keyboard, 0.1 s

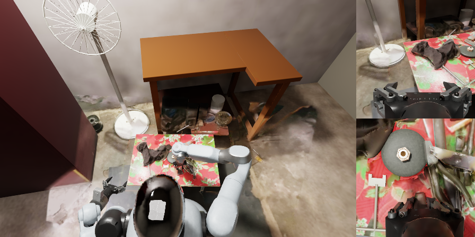R 11 1267 540, 0 100 0, 99 0 14, 29. L -374 1147 423, 21 57 79, 96 2 -26, 102. Camera 1281, 0 78 63, 100 0 0

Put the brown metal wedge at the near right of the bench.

R> r24 x29
